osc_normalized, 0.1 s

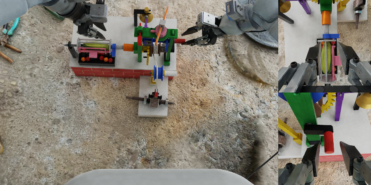R 552 -144 225, 4 71 -71, 100 -5 0, 33. L 527 118 323, 0 -40 -92, -100 5 -2, 27. Camera 104 12 1201, 26 0 -97, -1 -100 0

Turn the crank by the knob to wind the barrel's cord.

[0.002, 0.008, -0.009, 0.000, 0.000, 0.000, 0.39, 0.000, 0.000, 0.000, 0.000, 0.000, 0.000, 0.45]
